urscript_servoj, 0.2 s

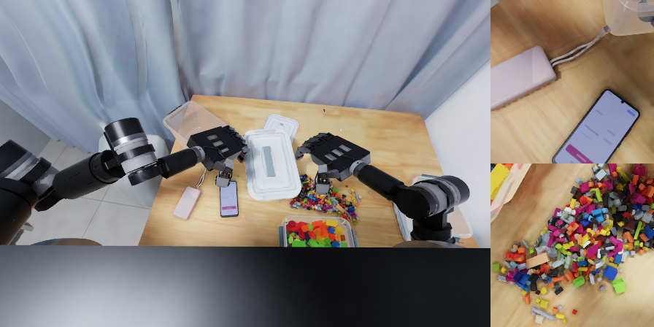R joints 105 -80 -96 -114 26 67 -24, 436 -256 246, -5 70 -71, 77 -43 -48, 117, tips -37 84 168, 60 208 225, 64 237 201, 61 255 169. L joints 23 78 153 103 -32 -66 154, 455 84 261, -30 -63 -72, -86 -15 49, 114, tips -31 -93 163, 33 -210 208, 42 -241 185, 40 -258 152. Torso joints 28. Base. Camera 114 1 914, 50 1 -86, 1 -100 0
servoj([1.8390, -1.3970, -1.6702, -1.9852, 0.4619, 1.1645, -0.4157]) # right
rq_move(0) # right
set_thumb([-0.037, 0.084, 0.168]) # right
set_index([0.060, 0.208, 0.225]) # right
set_middle([0.064, 0.237, 0.201]) # right
set_ring([0.061, 0.255, 0.169]) # right
servoj([0.4033, 1.3570, 2.6691, 1.7977, -0.5658, -1.1599, 2.6806]) # left
rq_move(18) # left
set_thumb([-0.031, -0.093, 0.163]) # left
set_index([0.033, -0.210, 0.208]) # left
set_middle([0.042, -0.241, 0.185]) # left
set_ring([0.040, -0.258, 0.152]) # left
set_torso([0.028])
set_base([0.000, 0.000, 0.0000])

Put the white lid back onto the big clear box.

set_ring([0.060, 0.255, 0.168]) # right
set_middle([0.042, -0.241, 0.184]) # left
set_base([0.000, 0.001, 0.0162])
